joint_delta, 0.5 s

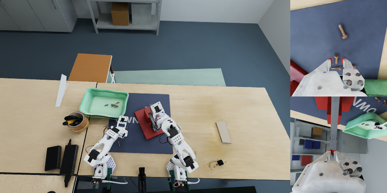R joints -37 -34 4 58 91, 203 -51 199, 73 43 -53, -52 85 -2, 0. L joints 27 -23 42 55 114, 159 113 27, 22 -11 -97, 16 98 -8, 20. Camera -103 -3 871, 52 -1 -85, 2 -100 2

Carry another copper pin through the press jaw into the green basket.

L504546521444504501
